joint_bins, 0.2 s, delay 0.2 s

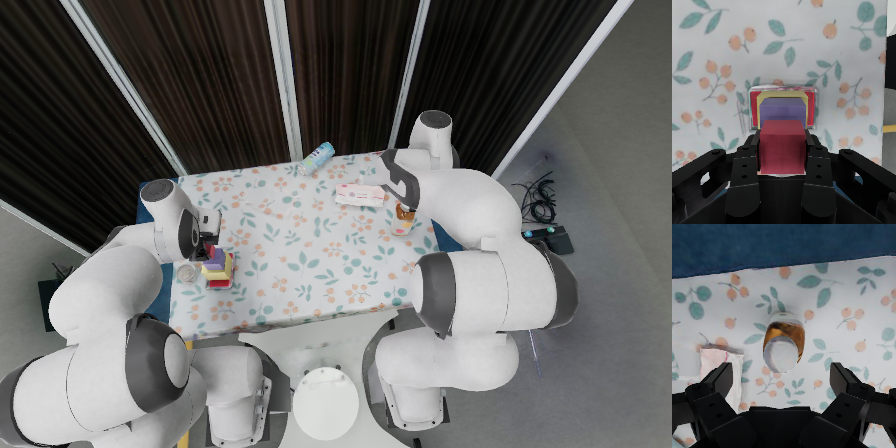R joints 1 -7 -7 -139 -1 132 43, 467 -299 225, 0 0 -100, -100 5 0, 85. L joints 1 -20 10 -159 6 139 54, 365 317 185, 0 0 -100, -100 5 0, 32. Camera -92 -37 1173, 46 -3 -89, -8 -100 -1

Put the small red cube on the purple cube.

128 137 128 125 129 140 127 192 127 133 128 127 127 134 128 21
